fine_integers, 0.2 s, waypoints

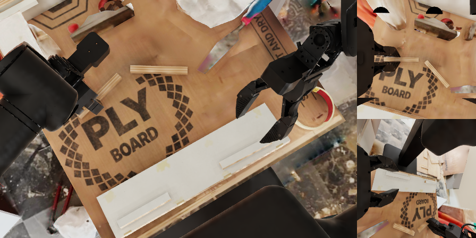R 212 -184 107, -25 58 -78, 97 16 -19, 65. L 452 78 17, 2 -8 -100, -96 -26 0, 15. Camera 169 19 1006, 15 -9 -99, -51 -86 0
21205,-18445,10723,-16752,-18561,-3717,6546,45203,7814,1739,24550,-18739,1023,1474

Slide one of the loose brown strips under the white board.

19456,-17965,9869,-17519,-17062,-4566,5598,45294,7908,1641,24547,-18784,1010,0
